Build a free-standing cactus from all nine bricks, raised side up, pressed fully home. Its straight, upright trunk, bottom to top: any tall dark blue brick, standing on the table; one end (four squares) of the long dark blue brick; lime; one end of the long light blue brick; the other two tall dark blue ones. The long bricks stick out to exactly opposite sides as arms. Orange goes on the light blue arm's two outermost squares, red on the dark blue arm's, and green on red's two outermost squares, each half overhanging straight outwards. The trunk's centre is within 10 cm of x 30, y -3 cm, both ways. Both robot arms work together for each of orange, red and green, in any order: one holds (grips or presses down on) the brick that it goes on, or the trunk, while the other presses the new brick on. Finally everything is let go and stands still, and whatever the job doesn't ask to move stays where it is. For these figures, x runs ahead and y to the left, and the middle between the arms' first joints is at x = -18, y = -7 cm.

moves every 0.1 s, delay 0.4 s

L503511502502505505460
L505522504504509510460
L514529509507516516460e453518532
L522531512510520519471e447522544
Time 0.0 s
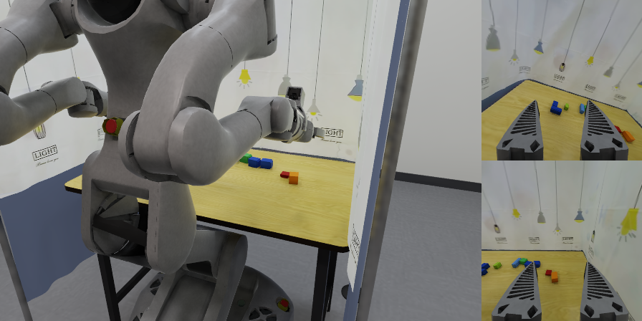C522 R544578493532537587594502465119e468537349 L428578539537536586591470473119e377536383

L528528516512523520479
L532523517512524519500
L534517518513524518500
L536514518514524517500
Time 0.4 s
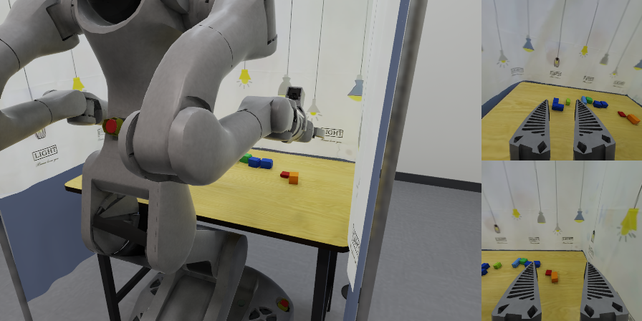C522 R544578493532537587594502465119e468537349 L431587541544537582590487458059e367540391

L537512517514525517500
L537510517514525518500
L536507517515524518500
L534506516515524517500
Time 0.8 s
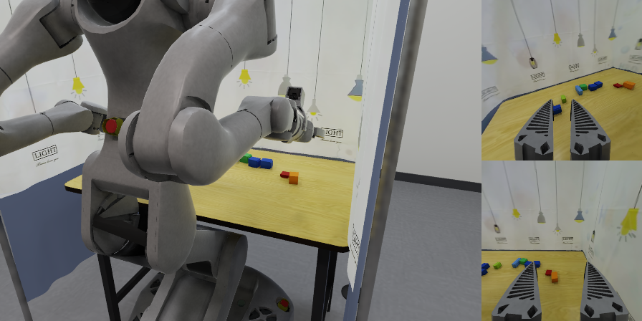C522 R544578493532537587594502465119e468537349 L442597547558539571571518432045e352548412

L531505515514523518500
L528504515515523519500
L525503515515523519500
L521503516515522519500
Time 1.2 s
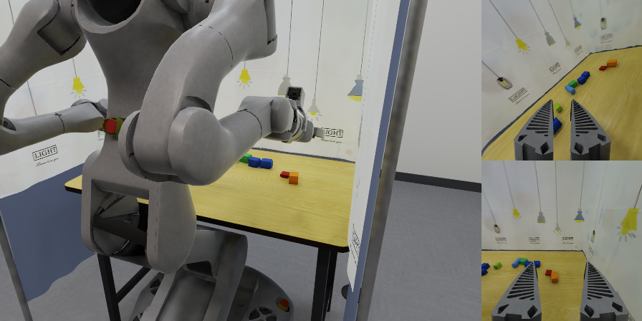C522 R544578493532537587594502465119e468537349 L457603552571542557538546419045e344552437

L516501517516521519500
L512501518516521520500
L507500519515521520500
L503498521516520520500
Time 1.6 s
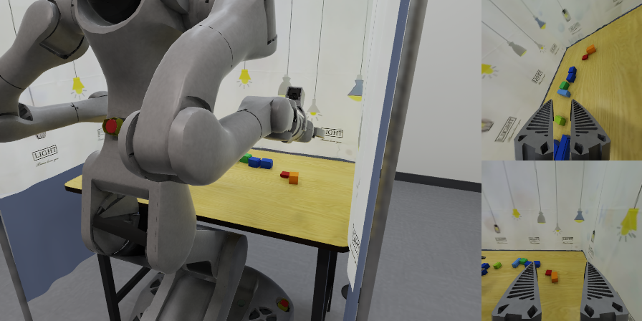C522 R544578493532537587594502465119e468537349 L468606556574552542497565424045e342548462

L498498522516519521500
L495497522515519521500
L490495524516519521500
L487495524516519521500
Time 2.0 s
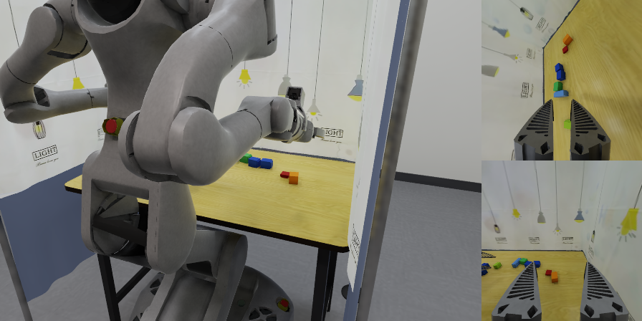C522 R544578493532537587594502465119e468537349 L472610560569565531458571444045e345541483

L482495523514519521500
L478494524514519522500
L473495523513519522500
L471495520512519522500
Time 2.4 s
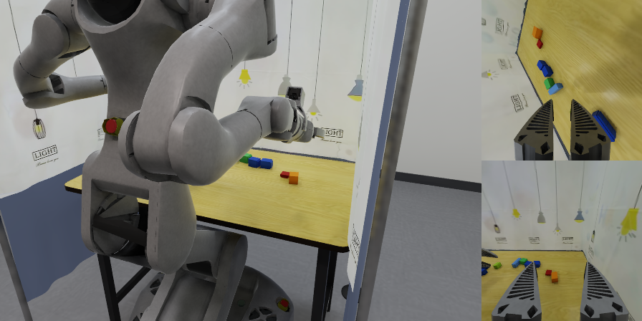C522 R544578493532537587594502465119e468537349 L469612566555579529425561475045e350534497

L466498517510519523500
L463500513509520523500e509475519
L467508508506519520500e508477516
L469512509504517517500
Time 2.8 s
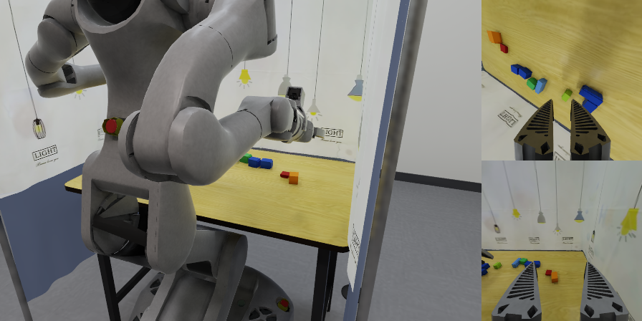C522 R544578493532537587594502465119e468537349 L461613572539587530408540503045e355529506

L484513507502510509500
L499512506501504502500
L503507503
L501504499e502496503
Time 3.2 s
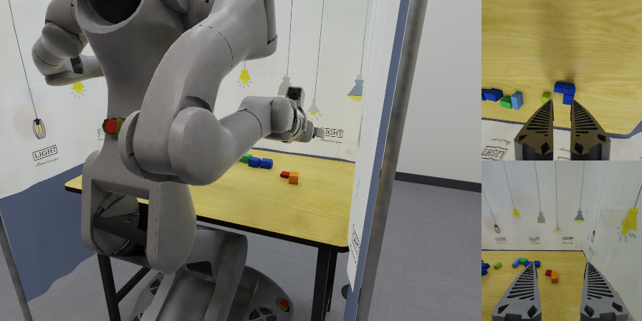C522 R544578493532537587594502465119e468537349 L445617575517594531406505535045e359522513

L500502499e501495502
L500497503
L501498502
L501498501
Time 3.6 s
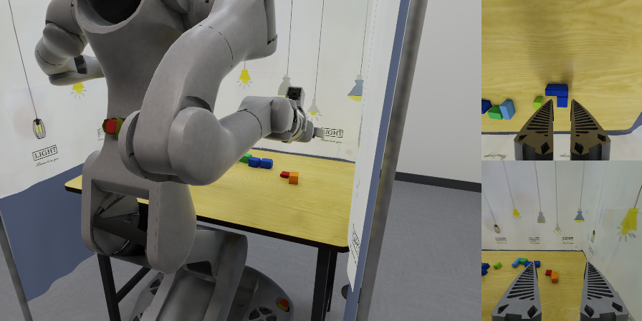C522 R544578493532537587594502465119e468537349 L443621577514594531409500541045e361521515

hold
hold
L502507503
L503514507
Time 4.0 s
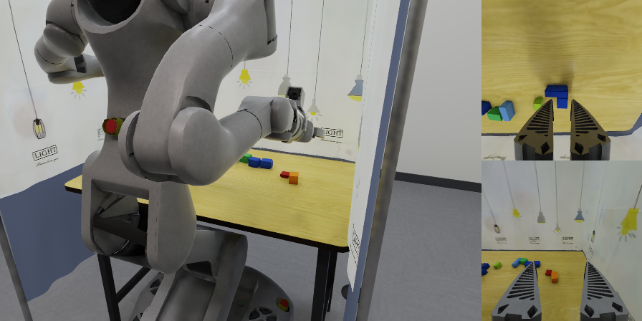C522 R544578493532537587594502465119e468537349 L443621577514594531409500541045e361521515

L503517508500501500500
L503517507500502501500
L502515505
L503511504499502500500
L502506502500501500460
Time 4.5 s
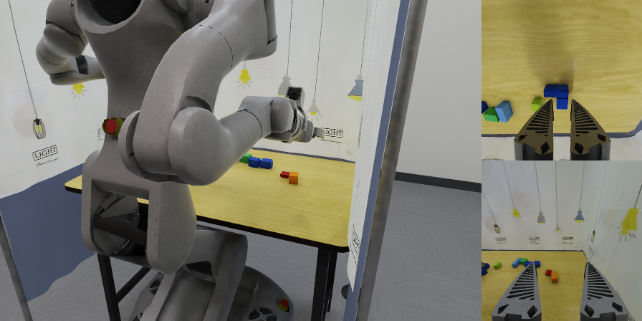C522 R544578493532537587594502465119e468537349 L444624579515594532409500541045e362522515

L500502501500500500460
L499501500500500500468
L498502500500500501468
L498502499500500501468
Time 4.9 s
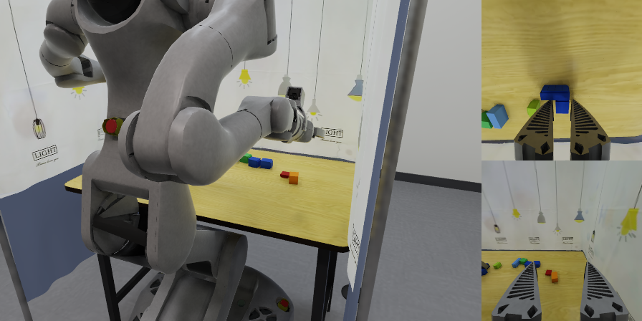C522 R544578493532537587594502465119e468537349 L445629581515594531409500542039e365524517

L498502499
hold
hold
hold
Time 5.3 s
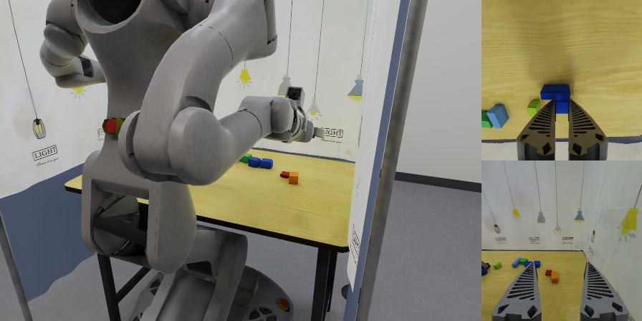C522 R544578493532537587594502465119e468537349 L445629581515594531409500542032e365524517

L501487501
L503473502
L514466497497497495490
L521468492493492491490
L527480484488487486490
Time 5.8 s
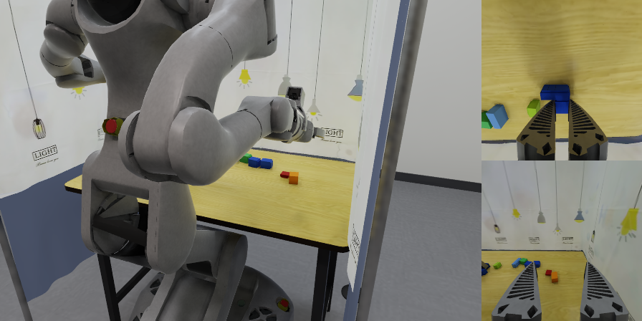C522 R544578493532537587594502465119e468537349 L445629581514594531409500542032e365524517

L531490480485483483490
L530498476483482483490e494498496
L529500475482482483490e494499496
L527495482482481484490
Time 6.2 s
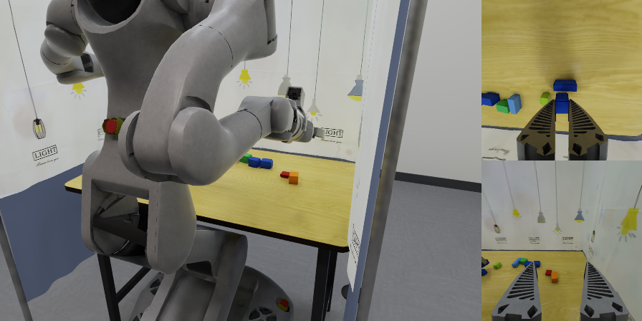C522 R544578493532537587594502465119e468537349 L451619577520595525407510535032e365521517

L526496482482480484490
L525497482481481485490
L522498482480481486490
L520497486480481486490
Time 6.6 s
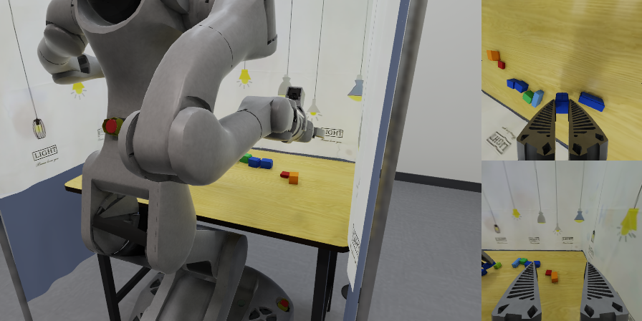C522 R544578493532537587594502465119e468537349 L463617567538592509408538506032e363521516

L518498486479481486490
L515499489479481488490
L514499490479481488490
L512499491478481488490
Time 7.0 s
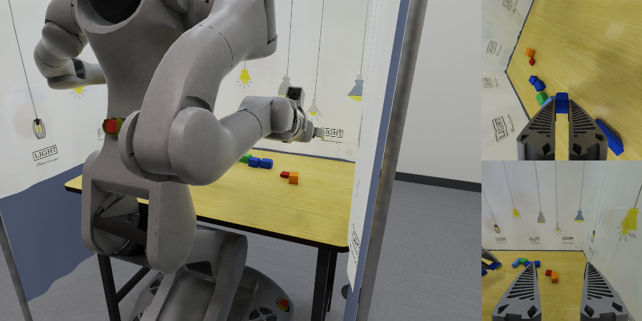C522 R544578493532537587594502465119e468537349 L473615559556583497421553470032e360525513

L509502491477481489490
L507503492477482490490
L506504492477483489490
L505505493477483489490
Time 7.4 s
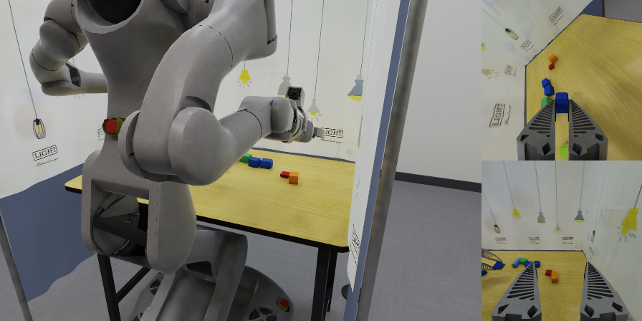C522 R544578493532537587594502465119e468537349 L480614554572569491443551436032e358529509

L504507492476483489490
L503511491476484489490
L502515491476484489490
L502522495484489492490
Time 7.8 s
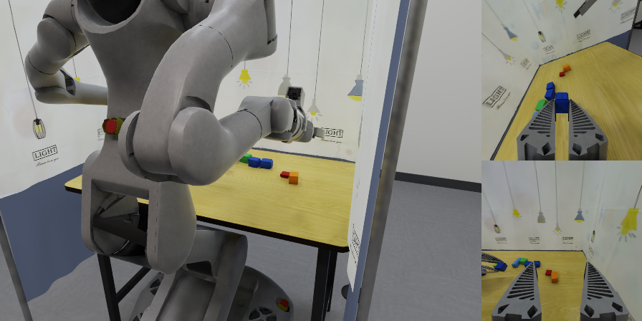C522 R544578493532537587594502465119e468537349 L483614550584553490468532411032e356534504

L502527497491494495490
L503521499496497497490
L503514501
L502506502
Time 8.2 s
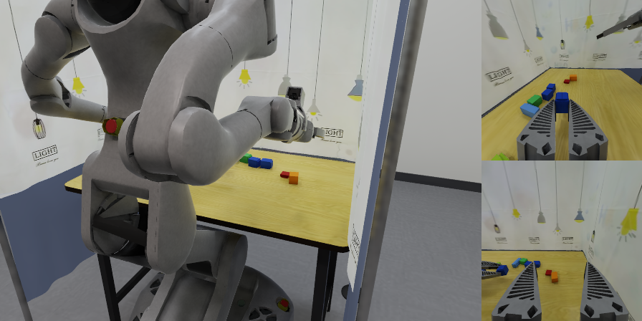C522 R544578493532537587594502465119e468537349 L484618547593537494491505400032e357542499

L502500502
L501497503
L501497502
L501497502
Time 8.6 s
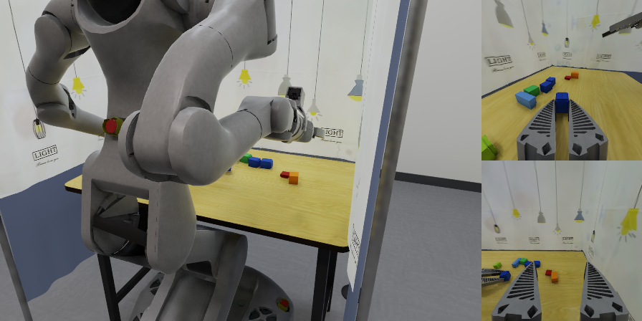C522 R544578493532537587594502465119e468537349 L485627546594534495495499400032e361548498

L501498503
L501498503
L501499502
hold
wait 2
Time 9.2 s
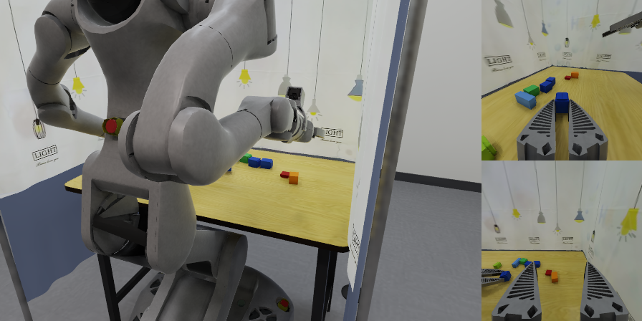C522 R544578493532537587594502465119e468537349 L485627546594534495495499400032e361548498

hold
L499502500
L499504500
L499506499
L500506499
L500505499
L500503499
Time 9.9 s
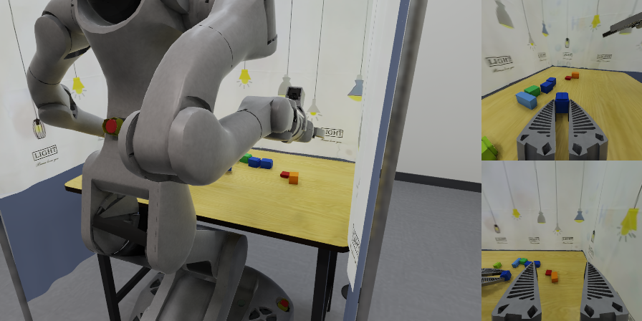C522 R544578493532537587594502465119e468537349 L485627547594534496496500400032e361548498

L500502498
L500502498
L500502498
L500502498
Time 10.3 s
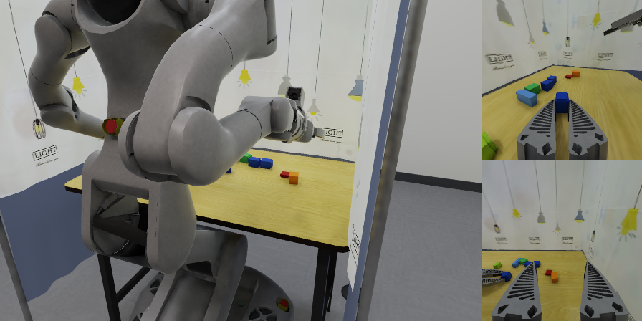C522 R544578493532537587594502465119e468537349 L485629547594534496496500400032e362549498

L500502498
L500501498
L500501498
L500502498
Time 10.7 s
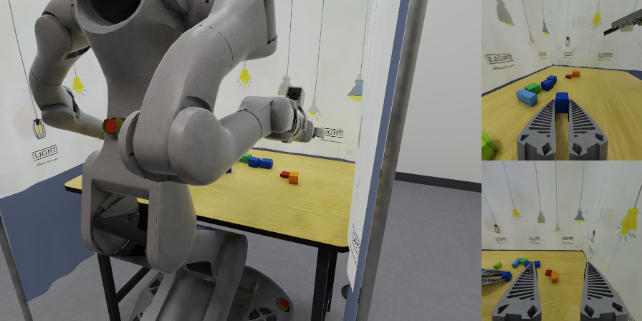C522 R544578493532537587594502465119e468537349 L485629547594533496496500400032e363549498

L499501499
L499501499
hold
R491507504500498502460 L500500499500500500514
R482514508501496505460 L500499500500500500513
R468523514501493508461 L500499500500500500512
R460526518502491509486
R455527518502491510494 L487494502
R455527517502491511500 L474489502
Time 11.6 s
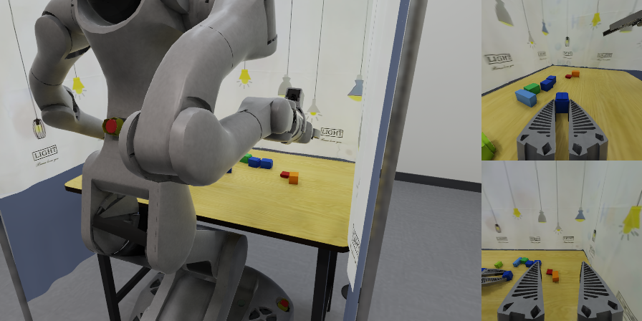C522 R542580494530537588594503467087e469537349 L485629547594534496496500400036e363549498

R454525516502491511500 L470485506508504503500
R454524516502491510500 L473485507516510506500
R453523515502491510500 L484484507522515508536
R453523514502490511500 L494484507524517508536
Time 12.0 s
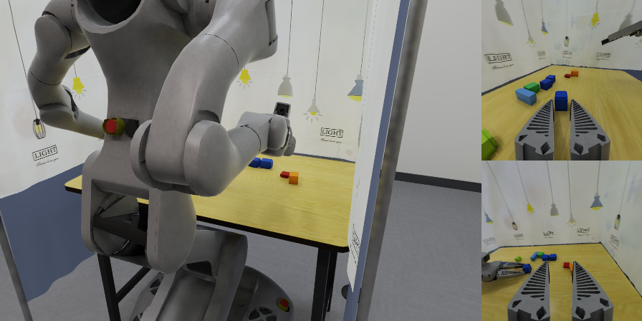C522 R526591500514539591596516478059e471541350 L482628547594534495495499400043e361548498

R452522512502490511500 L498485504524518508521
R451522511502491511500 L498487502523519508500
R451521510502491512500 L497488502523519509500
R452521509502491512500 L496489502523519509500
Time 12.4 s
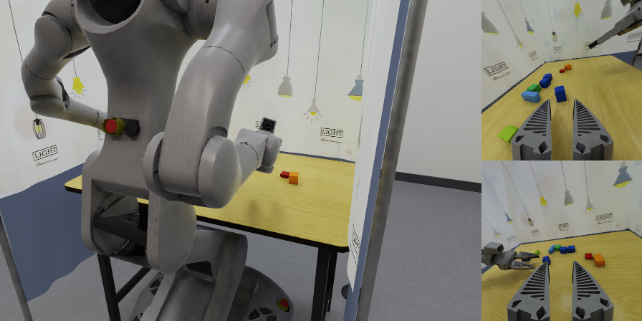C522 R507602505496538592595531491060e473545352 L472625547589545489478520404067e356540500

R460518508502492510500 L493490502522519510500
R466516508501494509500 L490492502521520510500
R476511507501496507500 L488492505521520510500e499488505
R483508505501497506500 L487492506522519511500
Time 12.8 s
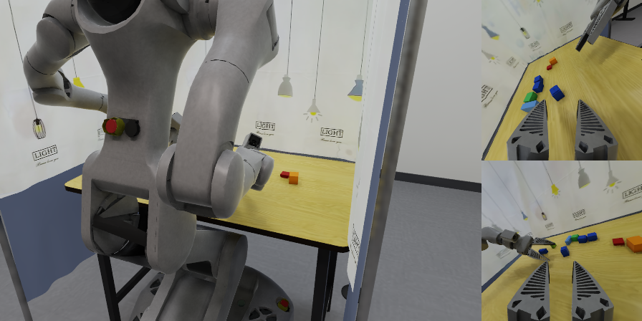C522 R487611508478534591589546504060e475551356 L470623547577562484450543424078e356533504

R492503504501498503500 L486492508521519511500
R497499503 L483492509521519512500
R498497502 L481492513521519513500
R498498501 L481491513521519513500
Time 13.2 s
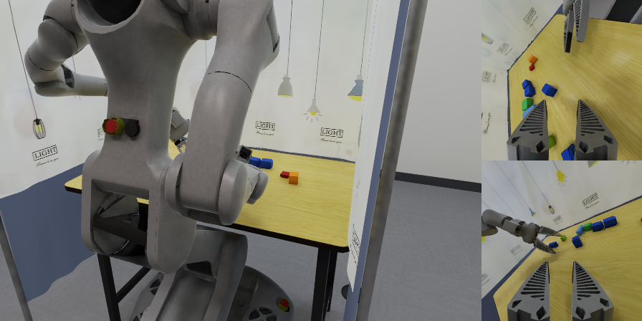C522 R476617510468531590583555510060e476555360 L465622548563576485428550452078e355528507

R498498501 L480489516521518513500
R498498502 L480488517521518514500
R499498501 L480488519521518515500e500484506
L481487520520518515500e500484506
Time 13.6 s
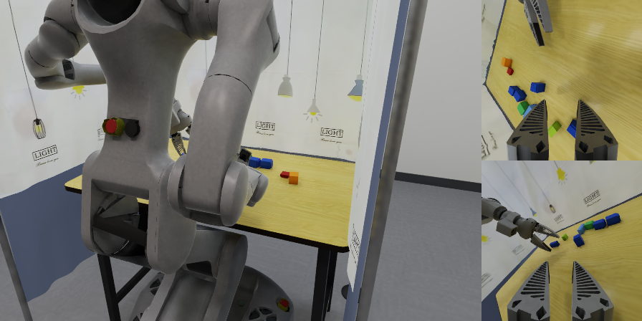C522 R474619510466530589581557512060e476556361 L456621553542591498409541492078e355523508

L485490525519516513500
L490498523516514511500
L499507511508509506500
L505510504502504501500
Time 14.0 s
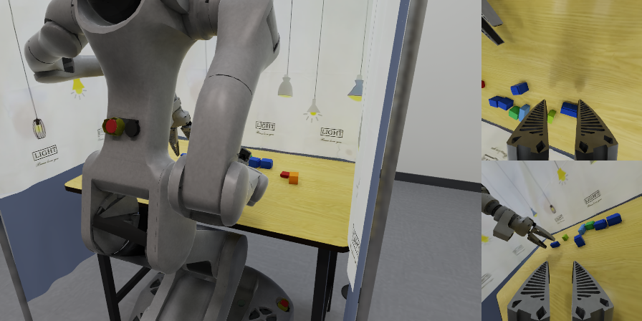C522 R474618511466529589581557512060e476556361 L446619559523596517405518525078e355519510

L505507500
L503503497e501496502
L503501497e500495502
L503495502
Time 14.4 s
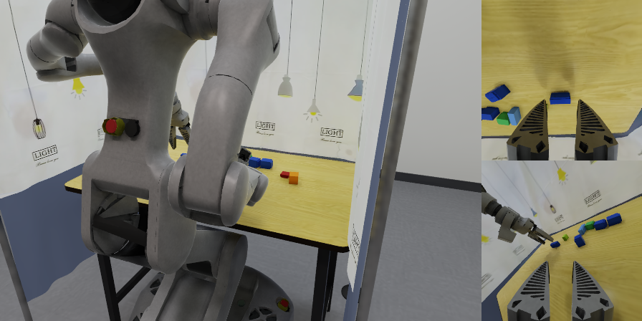C522 R474618511466529589581557512060e477556361 L442619568514594532409500541078e356518511

L503497501
L503498499
L502500498
hold
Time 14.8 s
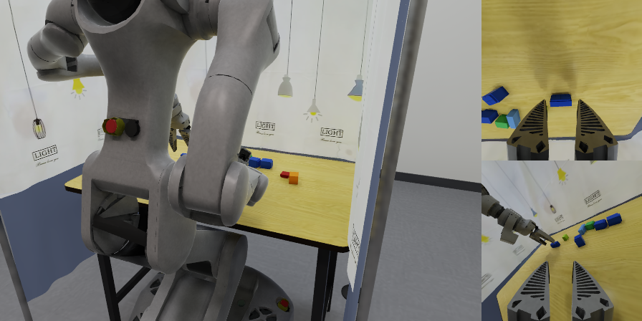C522 R474618511466529589581557512060e477556361 L442621567514594531409500541078e357518512

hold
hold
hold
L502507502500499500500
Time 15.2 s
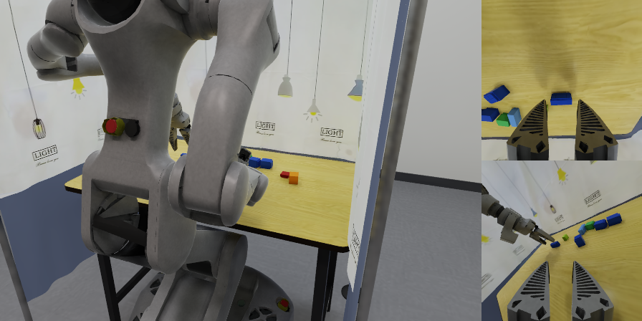C522 R474618511466529589581557512060e477556361 L442621568515594532409500541078e357518512

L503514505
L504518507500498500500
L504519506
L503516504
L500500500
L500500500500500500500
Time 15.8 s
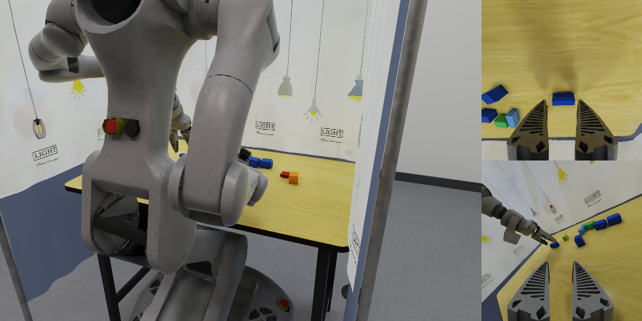C522 R474618511466529589581557512060e477556361 L443624569514594532409500541078e357519513

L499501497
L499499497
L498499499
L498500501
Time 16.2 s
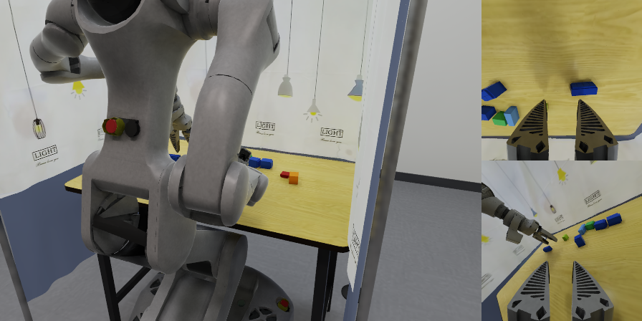C522 R474618511466529589581557512060e477556361 L444623571515593533408501540079e358520513

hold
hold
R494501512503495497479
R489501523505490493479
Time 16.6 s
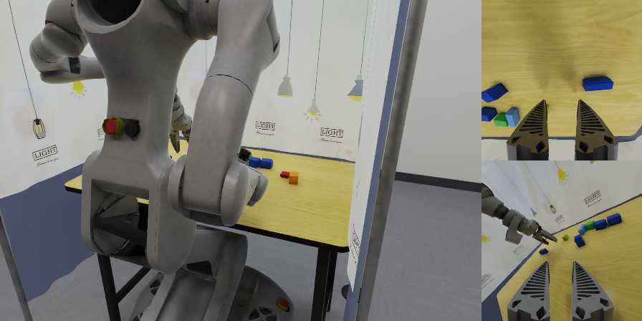C522 R474618511466529589581557512060e477557362 L444623569515593532408501540079e358520513

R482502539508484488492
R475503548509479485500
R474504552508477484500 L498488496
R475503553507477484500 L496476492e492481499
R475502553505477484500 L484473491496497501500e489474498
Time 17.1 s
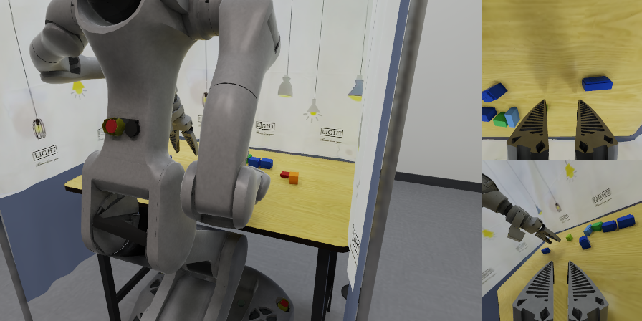C522 R471618514461528588582554519035e480560365 L444623570515593532408501540079e358520513

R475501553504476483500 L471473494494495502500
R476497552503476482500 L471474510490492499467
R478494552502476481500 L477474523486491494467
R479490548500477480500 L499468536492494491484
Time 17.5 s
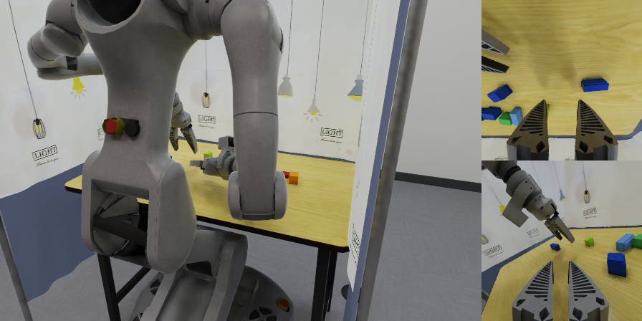C522 R456620534438529572578533554038e497575390 L443619566515594530408502540079e356516512

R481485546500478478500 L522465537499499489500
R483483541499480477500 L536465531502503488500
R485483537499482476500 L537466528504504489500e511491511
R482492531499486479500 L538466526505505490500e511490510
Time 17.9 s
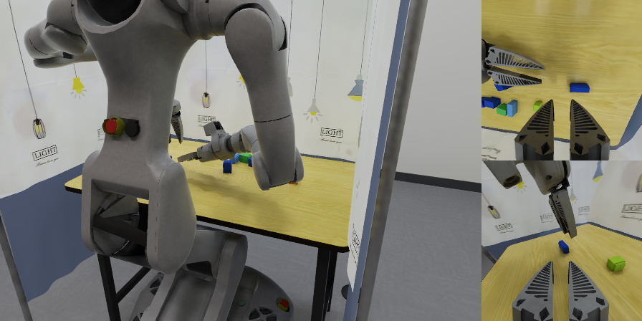C522 R443622547425542551562518577038e508578419 L433611568514597517405509530042e354509512

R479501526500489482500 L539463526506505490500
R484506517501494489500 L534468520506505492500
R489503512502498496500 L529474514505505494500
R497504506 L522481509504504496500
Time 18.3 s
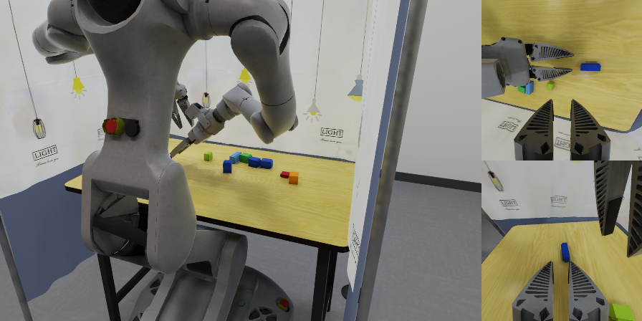C522 R433620560431569523537505593038e509563456 L445597582530594518408524532045e359506517

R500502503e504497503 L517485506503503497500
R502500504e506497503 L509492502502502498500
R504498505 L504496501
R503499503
